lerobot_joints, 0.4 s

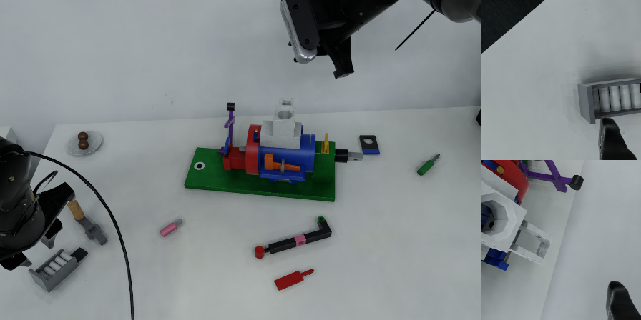R joints 20 128 -125 19 56 -103, 538 -54 220, 48 45 -76, 74 26 62, 19. L joints -7 86 -45 22 45 -74, 273 319 97, 20 27 -94, 79 -62 -1, 25. Camera -12 20 547, 69 4 -72, 0 -100 -5
{"right_j1.pos": 19.6, "right_j2.pos": 127.7, "right_j3.pos": -125.3, "right_j4.pos": 18.7, "right_j5.pos": 55.7, "right_j6.pos": -102.5, "right_grip.pos": 19, "left_j1.pos": -7.0, "left_j2.pos": 86.2, "left_j3.pos": -44.9, "left_j4.pos": 22.1, "left_j5.pos": 45.2, "left_j6.pos": -73.6, "left_grip.pos": 25}

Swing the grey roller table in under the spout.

{"right_j1.pos": 19.6, "right_j2.pos": 127.7, "right_j3.pos": -125.3, "right_j4.pos": 18.7, "right_j5.pos": 55.7, "right_j6.pos": -102.5, "right_grip.pos": 20, "left_j1.pos": -5.7, "left_j2.pos": 86.4, "left_j3.pos": -42.4, "left_j4.pos": 23.2, "left_j5.pos": 44.9, "left_j6.pos": -76.0, "left_grip.pos": 24}
